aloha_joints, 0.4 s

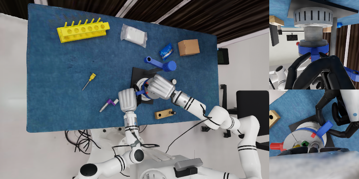R joints 64 -102 68 -97 38 52 190, 405 57 183, -10 -8 -99, 50 86 -13, 24, tips -10 98 117, -28 117 145, -26 72 85, -38 80 64, -56 81 57. L joints -19 -111 -23 -109 48 74 32, 385 91 117, 32 -92 -22, 94 33 1, 17, tips 21 98 106, 47 120 135, 41 79 83, 54 82 67, 68 86 54. Camera 345 507 967, 6 -42 -91, -1 -91 42
[-0.329, -1.941, -0.410, -1.897, 0.835, 1.296, 0.555, 0.17, 0.021, 0.098, 0.106, 0.047, 0.120, 0.135, 0.041, 0.079, 0.083, 0.054, 0.082, 0.067, 0.068, 0.086, 0.054, 1.123, -1.781, 1.178, -1.700, 0.669, 0.903, 3.314, 0.24, -0.010, 0.098, 0.117, -0.028, 0.117, 0.145, -0.026, 0.072, 0.085, -0.038, 0.080, 0.064, -0.056, 0.081, 0.057]

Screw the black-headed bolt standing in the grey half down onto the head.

[-0.329, -1.941, -0.410, -1.897, 0.835, 1.296, 0.555, 0.00, 0.021, 0.098, 0.107, 0.047, 0.120, 0.135, 0.041, 0.079, 0.083, 0.054, 0.082, 0.067, 0.068, 0.086, 0.054, 1.233, -1.626, 1.150, -1.356, 1.469, 0.742, 2.588, 0.31, -0.010, 0.098, 0.117, -0.028, 0.117, 0.145, -0.026, 0.072, 0.085, -0.038, 0.080, 0.064, -0.056, 0.081, 0.057]
